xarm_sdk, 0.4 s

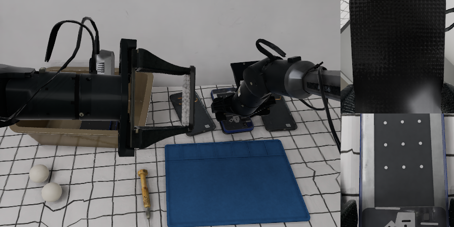R 512 -137 27, 43 5 -90, 12 -99 0, 75. L 292 10 291, 15 -96 -22, 71 -5 70, 69. Camera 17 20 554, 69 1 -72, -1 -100 -2
right.set_servo_cartesian([511.9, -137.0, 27.3, 179.9, -25.4, 6.7])
right.set_gripper_position(639)
left.set_servo_cartesian([291.6, 10.2, 290.8, 107.2, 42.9, 20.8])
left.set_gripper_position(591)

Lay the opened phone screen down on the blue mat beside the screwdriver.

right.set_servo_cartesian([512.0, -136.6, 27.4, 179.8, -25.9, 6.2])
right.set_gripper_position(737)
left.set_servo_cartesian([291.6, 10.2, 290.8, 107.3, 42.9, 20.9])
left.set_gripper_position(245)
